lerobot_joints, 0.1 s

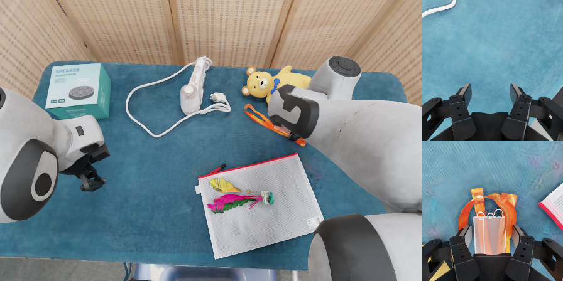R joints 16 38 -18 -108 18 142 56, 626 -273 19, -2 0 -100, -91 41 1, 58. L joints 9 -14 -3 -152 -1 139 20, 406 296 172, 0 0 -100, -84 -54 0, 56. Camera 280 -4 754, 36 2 -93, 6 -100 0
{"right_j1.pos": 15.7, "right_j2.pos": 38.1, "right_j3.pos": -18.1, "right_j4.pos": -108.0, "right_j5.pos": 18.0, "right_j6.pos": 142.2, "right_j7.pos": 55.9, "right_grip.pos": 68, "left_j1.pos": 9.4, "left_j2.pos": -13.7, "left_j3.pos": -2.8, "left_j4.pos": -152.3, "left_j5.pos": -1.0, "left_j6.pos": 138.5, "left_j7.pos": 19.6, "left_grip.pos": 66}

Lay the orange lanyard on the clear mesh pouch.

{"right_j1.pos": 15.5, "right_j2.pos": 38.2, "right_j3.pos": -17.8, "right_j4.pos": -108.0, "right_j5.pos": 18.5, "right_j6.pos": 143.1, "right_j7.pos": 55.3, "right_grip.pos": 68, "left_j1.pos": 9.4, "left_j2.pos": -13.7, "left_j3.pos": -2.8, "left_j4.pos": -152.3, "left_j5.pos": -1.0, "left_j6.pos": 138.5, "left_j7.pos": 19.6, "left_grip.pos": 66}
